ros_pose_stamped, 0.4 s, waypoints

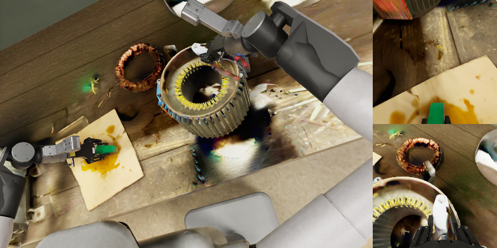R 543 -207 215, 54 50 -68, 68 -73 1, 29. L 431 261 38, 11 -55 -83, -98 8 -18, 32. Camera 73 -256 858, 38 22 -90, -21 -93 -31
right_pose: {position: {x: 0.5427, y: -0.2069, z: 0.2149}, orientation: {x: -0.851, y: -0.338, z: -0.374, w: 0.146}}
right_gripper: {position: 0.0289}
left_pose: {position: {x: 0.4312, y: 0.2608, z: 0.0383}, orientation: {x: 0.629, y: -0.719, z: 0.255, w: 0.150}}
left_gripper: {position: 0.0321}

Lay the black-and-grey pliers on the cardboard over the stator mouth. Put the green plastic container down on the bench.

right_pose: {position: {x: 0.5405, y: -0.2167, z: 0.2449}, orientation: {x: -0.851, y: -0.339, z: -0.373, w: 0.146}}
right_gripper: {position: 0.0000}
left_pose: {position: {x: 0.4387, y: 0.2489, z: 0.0633}, orientation: {x: 0.630, y: -0.718, z: 0.256, w: 0.150}}
left_gripper: {position: 0.0000}
